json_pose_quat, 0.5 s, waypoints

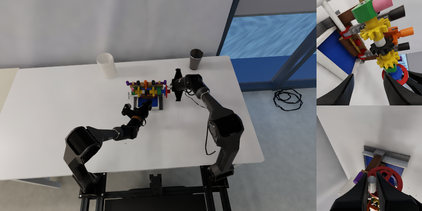R 443 -128 167, 47 32 -82, -88 6 -48, 13. L 366 14 120, 84 -38 -39, 20 -45 87, 50. Camera -124 -39 979, 49 0 -87, -5 -100 -3
{"right": {"position": [0.443, -0.128, 0.167], "rotation": [0.292, -0.683, 0.667, -0.060], "gripper": 0.013}, "left": {"position": [0.366, 0.014, 0.120], "rotation": [0.408, 0.766, 0.327, 0.374], "gripper": 0.050}}

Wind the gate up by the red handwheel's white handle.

{"right": {"position": [0.434, -0.126, 0.171], "rotation": [0.316, -0.684, 0.651, -0.089], "gripper": 0.011}}
